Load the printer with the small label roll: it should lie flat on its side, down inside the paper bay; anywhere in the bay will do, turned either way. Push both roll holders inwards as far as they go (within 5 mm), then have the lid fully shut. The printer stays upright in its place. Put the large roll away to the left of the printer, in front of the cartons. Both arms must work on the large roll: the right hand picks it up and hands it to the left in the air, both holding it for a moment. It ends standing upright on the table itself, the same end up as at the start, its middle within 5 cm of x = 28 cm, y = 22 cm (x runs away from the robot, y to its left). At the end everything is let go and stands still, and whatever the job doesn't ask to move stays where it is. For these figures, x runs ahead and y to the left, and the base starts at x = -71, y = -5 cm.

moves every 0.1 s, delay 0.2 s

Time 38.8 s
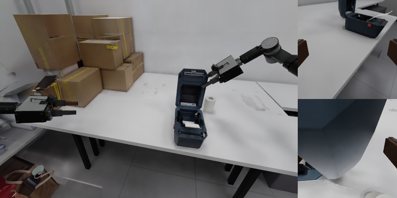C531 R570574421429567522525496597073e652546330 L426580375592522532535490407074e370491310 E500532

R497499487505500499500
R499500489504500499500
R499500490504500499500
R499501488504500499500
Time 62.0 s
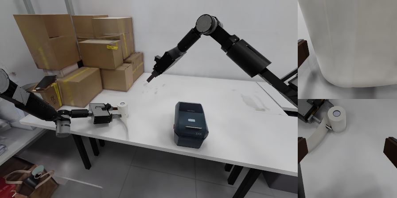C531 R505562409444576532550500587073e604543338 L461622423583531547549499413073e395532337 E500532

L492495496
L491493495
L493494496
L493493496
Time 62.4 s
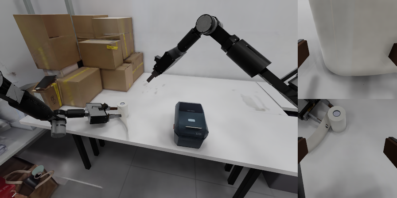C531 R505562409444576532550500587073e604543338 L457620421583531547549499413073e393529336 E500532

L491492495
L494494497
L494494497
L491492495
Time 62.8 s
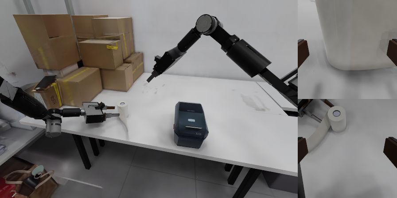C531 R505562409444576532550500587073e604543338 L454617419583531547549499413073e390525334 E500532

L493494497
L497497499
L500499500
L500500500
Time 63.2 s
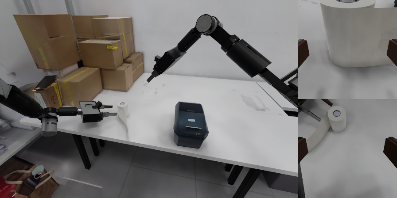C531 R505562409444576532550500587073e604543338 L451615418583531547549499413073e389523334 E500532

hold
hold
hold
hold
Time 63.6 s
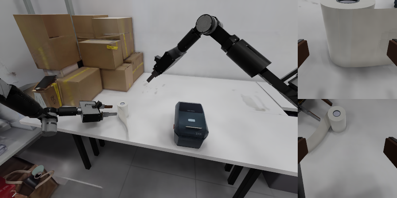C531 R505562409444576532550500587073e604543338 L451614418583531547549500413073e389523333 E500532

hold
hold
hold
hold
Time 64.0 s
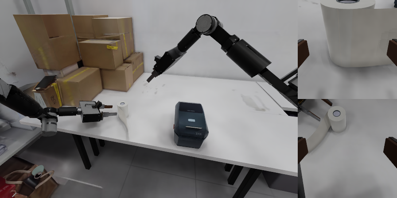C531 R505562409444576532550500587073e604543338 L451614418583531547549500413073e389523333 E500532

hold
hold
hold
hold
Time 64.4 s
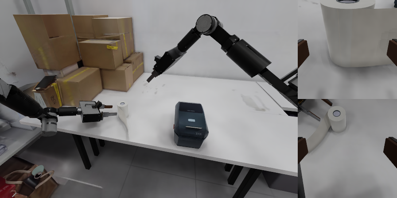C531 R505562409444576532550500587073e604543338 L451614418583531547549500413073e389523333 E500532

done
